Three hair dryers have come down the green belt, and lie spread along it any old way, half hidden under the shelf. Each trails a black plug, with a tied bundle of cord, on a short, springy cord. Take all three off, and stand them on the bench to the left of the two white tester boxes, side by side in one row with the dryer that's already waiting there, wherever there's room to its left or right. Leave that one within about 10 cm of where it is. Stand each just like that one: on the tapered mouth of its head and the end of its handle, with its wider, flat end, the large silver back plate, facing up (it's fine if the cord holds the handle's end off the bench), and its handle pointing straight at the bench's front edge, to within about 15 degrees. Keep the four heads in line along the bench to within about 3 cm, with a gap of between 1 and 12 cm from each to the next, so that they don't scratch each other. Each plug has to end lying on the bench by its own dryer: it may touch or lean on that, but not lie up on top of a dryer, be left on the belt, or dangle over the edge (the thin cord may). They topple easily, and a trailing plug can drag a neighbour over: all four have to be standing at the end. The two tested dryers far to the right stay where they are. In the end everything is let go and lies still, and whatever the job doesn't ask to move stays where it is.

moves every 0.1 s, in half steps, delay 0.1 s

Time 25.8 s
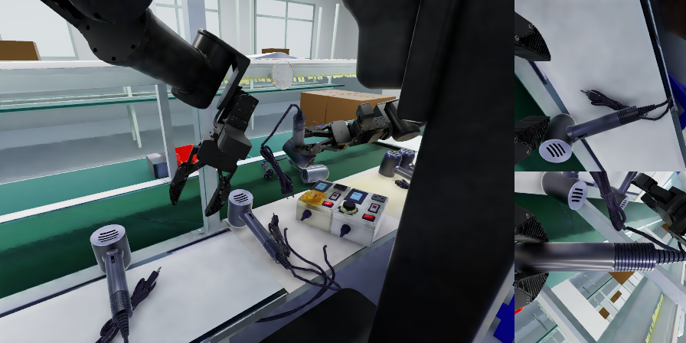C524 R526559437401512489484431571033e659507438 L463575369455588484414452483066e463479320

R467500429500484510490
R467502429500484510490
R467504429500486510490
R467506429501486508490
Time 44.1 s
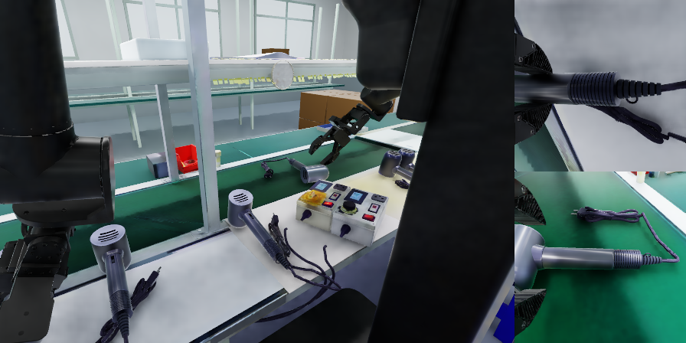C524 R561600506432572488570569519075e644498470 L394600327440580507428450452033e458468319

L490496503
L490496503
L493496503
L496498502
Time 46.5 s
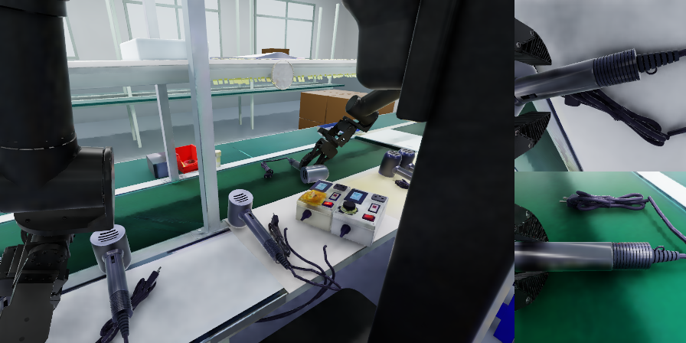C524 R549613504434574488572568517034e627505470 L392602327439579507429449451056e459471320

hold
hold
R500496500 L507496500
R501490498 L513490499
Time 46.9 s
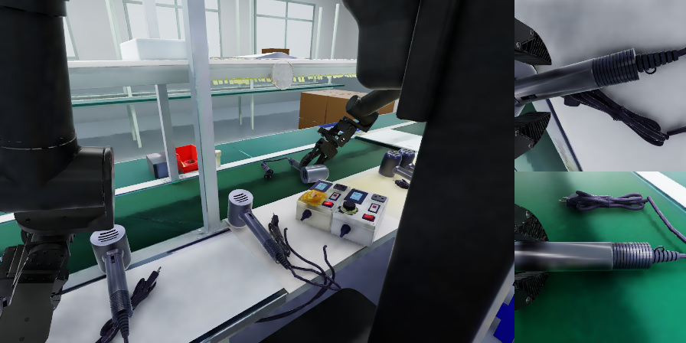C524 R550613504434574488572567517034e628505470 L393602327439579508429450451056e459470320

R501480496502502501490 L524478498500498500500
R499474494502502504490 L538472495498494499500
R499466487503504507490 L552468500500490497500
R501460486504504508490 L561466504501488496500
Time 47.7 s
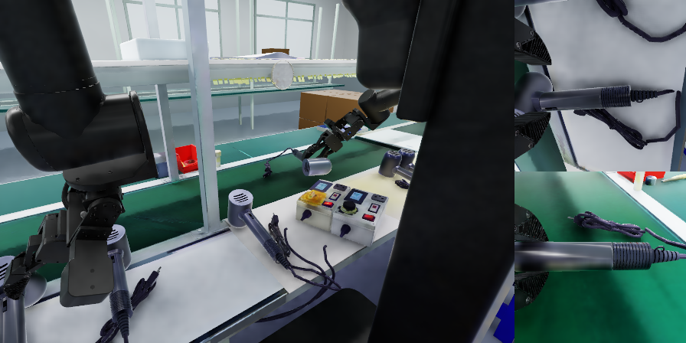C524 R551599499428569498568571517034e649502462 L411590330440580498437451440056e455455320

R506444450510510517490 L570482523502476494500
R507446446512510518490e569484439 L567484526501474496500
R506448440513512519490e561486433 L567486533502474494500
R505448442514514522490 L567488533504474495500
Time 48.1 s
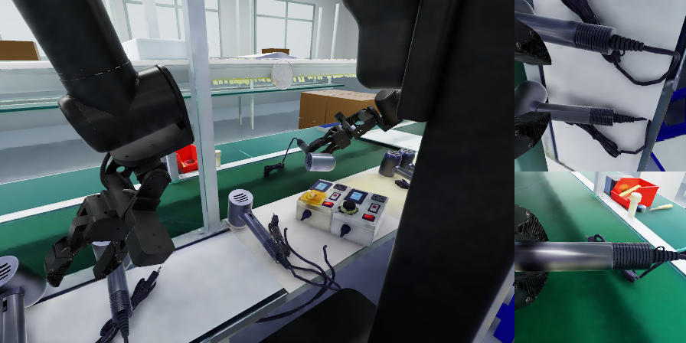C524 R552588489420560510560577520034e662498451 L425587334444582488447453429056e455452321

R504450439514512522490 L564490534504474495500
R506454437515512521490 L567494533504472495500
R503454438516514522490 L566494538504472495500
R501454437517514524490 L568498536505470494500
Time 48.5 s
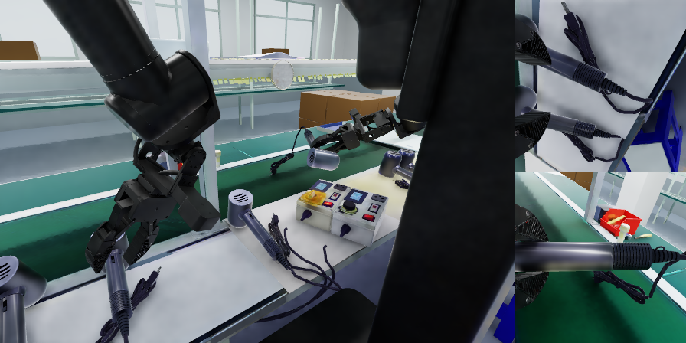C524 R553579479414545525551583525034e670496438 L438585340450583478461455419056e455455321

R501456434517512524490 L566498538505470494505
R502462432515512523490 L566498538504470495505
R502464432516512522490 L565498540504470495500
R502468432516510522490 L565500540503470492500
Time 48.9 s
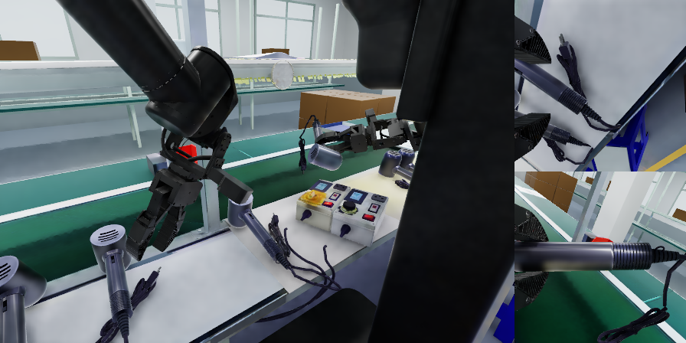C524 R553570467411526537539586533034e671498423 L451584346458585469479458412060e456461321

R503472431519508521490 L565498540503472492500
R503476431520506520490 L564496541505472494500
R503482428519504518490 L564494541506472492500
R501484430520502517490 L562494540504472491500
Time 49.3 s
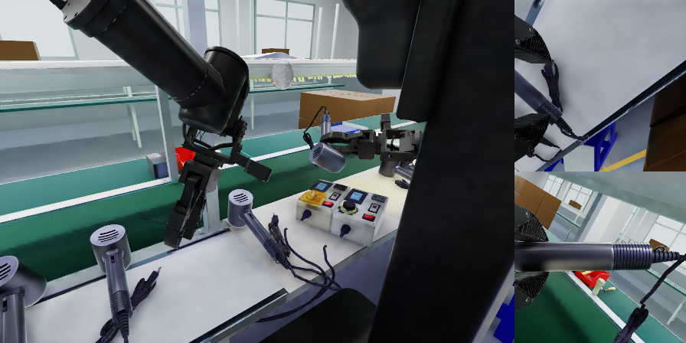C524 R554564453410507543528585544034e667501409 L464583353470588463495460408061e458469321

R503490428520500517490 L561492542504474491500e520546497
R503494428521498515490e456516438 L563490543505474489500e522546496
R501500427521496512490e454516445 L564490538504474488500
R505502432521496512490 L564488538504474488500
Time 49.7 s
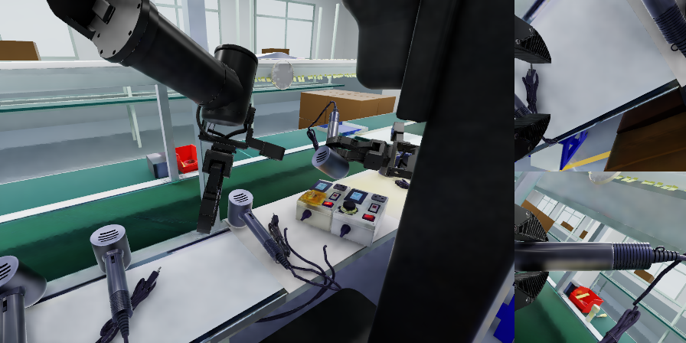C524 R554562438410490541517580557034e659504398 L476581361483590461510462408061e461478321

R504506436520494510490 L560486543507476487500
R499506440519494508490 L559486545505476486500
R497506446514494508490 L559484545505476486500
R497508453513494507490 L558484546505478486500
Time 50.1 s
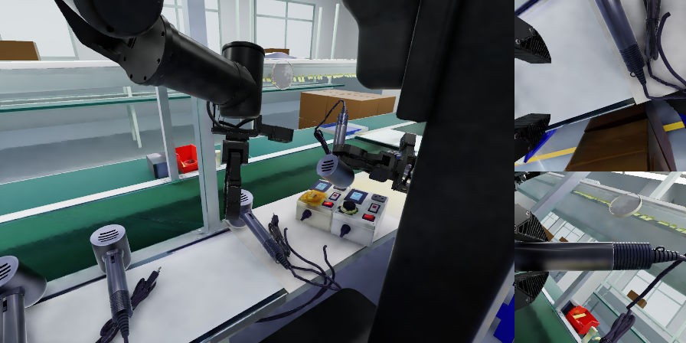C524 R555563426409479536510573568034e650508392 L488578369498592462522463410061e464485323

R497506466512496504490 L556482545505478486500
R497506473510496503490e476518510 L558480546506478485500
R498504482508498503490e486516517 L558478546506480485500e504524525
R494500481505496504490 L555478547506480485500e499522529
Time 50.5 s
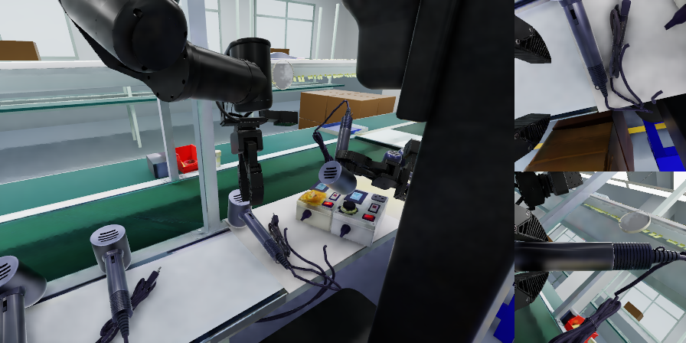C524 R556564421409475533507568573034e645510391 L500574378513593466533463413061e468492326

R494498488 L555478547506482485500
R496498495 L555478547507482483500
R497498498 L556476545506482482505
R497496498e504504515 L552476547506482482505e499518532
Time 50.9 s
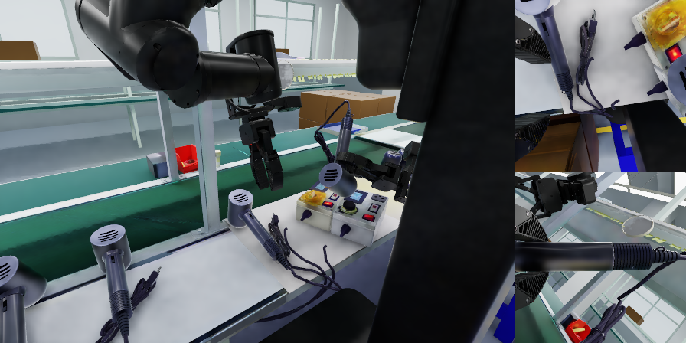C524 R555565420409474532506568573034e644512393 L511570387528592472540463416061e469497331

R497496498e504506518 L552474547506482482500e495514534
R495496494 L549472548506484485500
L553474546507484483500
L553474546508484481500
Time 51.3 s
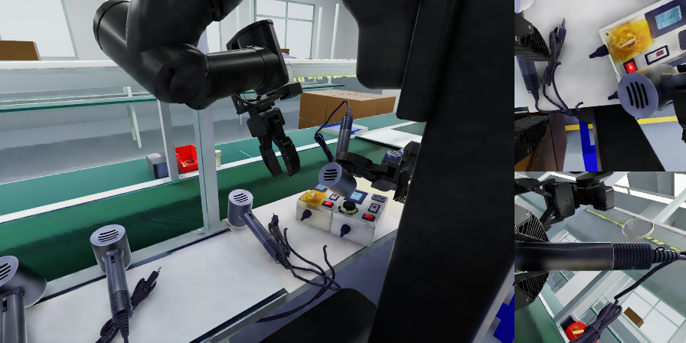C524 R555564419409474531505568574034e644512394 L521565396542589481545461420065e471501336

L551472546507482480500e512520521
L552472545507484480500e512518524
Re506504516 L545470550507484483500
Re504504518 L549470548508484481500
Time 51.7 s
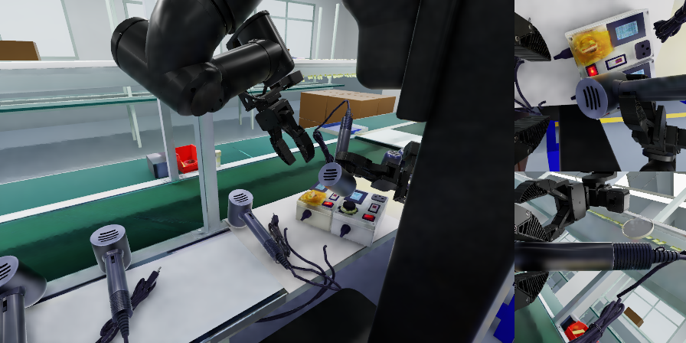C524 R555564420409474532506568573034e644512395 L531560406555583491549459423065e475506339

R498500496 L551470546507484480500
L552470545507486480500
L530482527504492488500
L526486521503492490500
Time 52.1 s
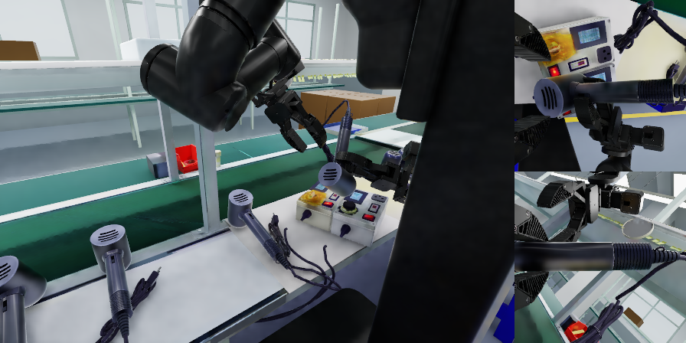C524 R555564419409474531506568573034e644513396 L540554414565576500551457425065e482512342

L529484525504490488500
L533482526505492486500e523514506
L518490513503494492500e508506503
Re504504515 L513490512502496494500
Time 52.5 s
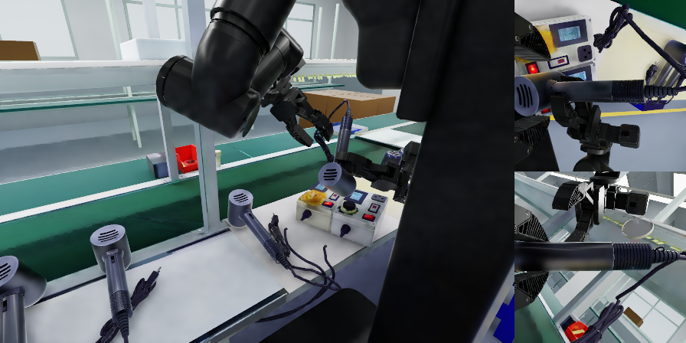C524 R555564419409474531506568573034e644513397 L545551419569572506552456427065e486515343

Re504504515 L516490512502496494500
R498498496 L516492512502496494500
L513492509501496496500
L511494508501496496500
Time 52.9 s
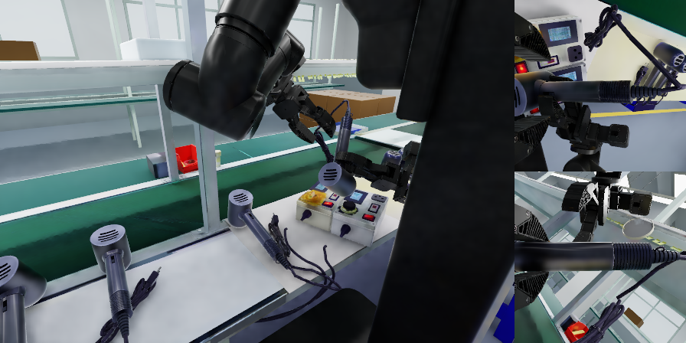C524 R555564419409474531506567574034e645514398 L547550421572569509552455428065e488516343

L510494507
L509496504501498496500
L510494507
L510496507501498496500
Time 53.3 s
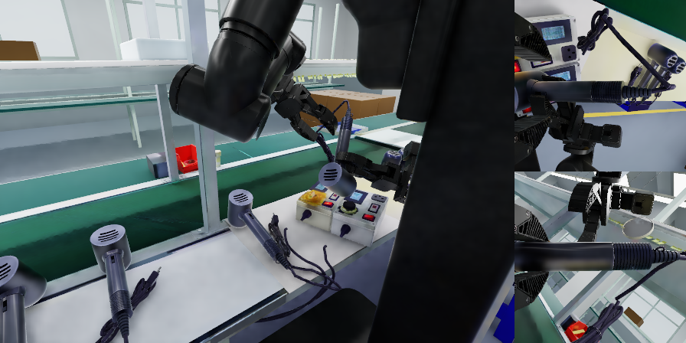C524 R555564419409474531506568573034e645514398 L549548423573568510553454428065e490517344

L506496505
L504500501
hold
hold
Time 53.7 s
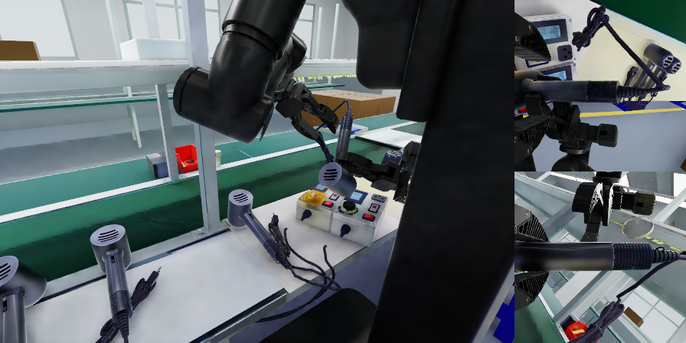C524 R555564420409474531506568573034e645514398 L549548423573567511553455428065e491517344

hold
hold
hold
hold
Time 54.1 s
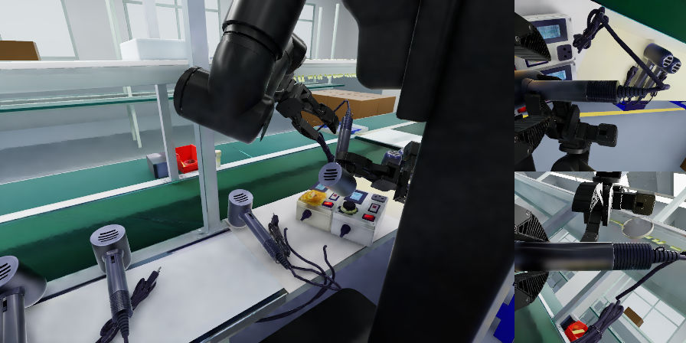C524 R555564420409474531506568573034e645514398 L549548423574567511553454428065e491517344

hold
hold
hold
hold
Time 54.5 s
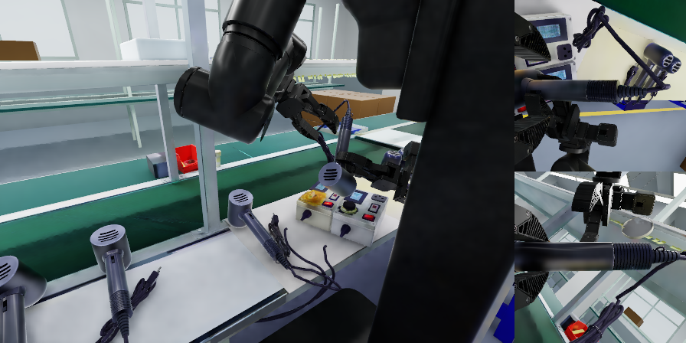C524 R555564420409474531506568573034e645514398 L550548423574567511552454428065e491517344

hold
hold
hold
hold
